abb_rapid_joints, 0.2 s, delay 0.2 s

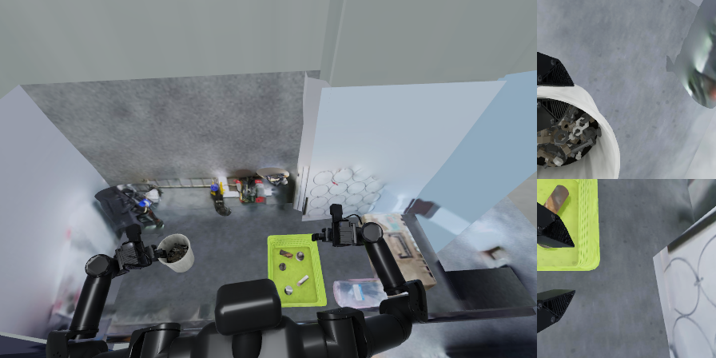R joints -24 -58 8 -99 -133 70 -63, 453 -320 119, 35 21 -91, -5 -97 -24, 49. L joints -6 65 10 -100 140 63 70, 426 420 128, 36 -7 -93, 31 -93 19, 11. Camera -65 -62 1188, 65 -3 -76, -7 -100 -2
T_ROB_R: MoveAbsJ [-23.6,-57.8,8.5,-99.1,-133.3,69.9,-62.9], vmax, fine, tool0;
T_ROB_R: g_MoveTo 49.0;
T_ROB_L: MoveAbsJ [-6.2,64.6,9.6,-100.4,139.5,62.8,70.0], vmax, fine, tool0;
T_ROB_L: g_MoveTo 10.9;

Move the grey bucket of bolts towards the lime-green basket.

T_ROB_R: g_MoveTo 48.2;
T_ROB_L: MoveAbsJ [-2.1,65.4,6.6,-116.2,142.3,52.4,72.7], vmax, fine, tool0;
T_ROB_L: g_MoveTo 0.0;
